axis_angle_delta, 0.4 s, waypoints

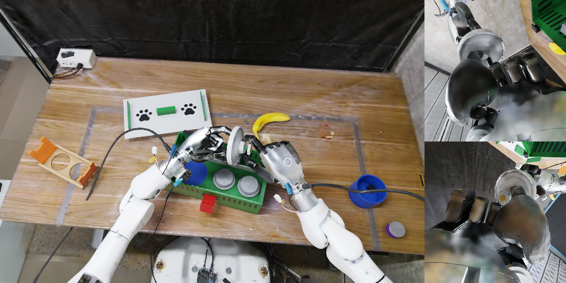R 488 -81 276, 60 64 -48, -61 -2 -79, 31, tips -28 -141 239, -27 -183 241, -7 -144 142, 13 -146 137, 32 -150 128. L 497 -49 273, -25 -94 22, 96 -27 -9, 13, tips -30 157 228, -32 179 230, -12 153 144, 5 159 133, 24 162 123. Camera 111 -8 1038, 46 2 -89, 5 -100 0

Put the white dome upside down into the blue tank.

right position: 0.0 0.0 0.0; rotation: -0.45 -0.86 0.23 0.1; gripper: 5.5; thumb: -0.4 1.0 0.2; index: -0.3 -1.0 0.2
left position: -0.2 -0.1 0.0; rotation: 0.32 -0.47 -0.83 0.9; gripper: 0.0; thumb: 0.0 0.0 0.0
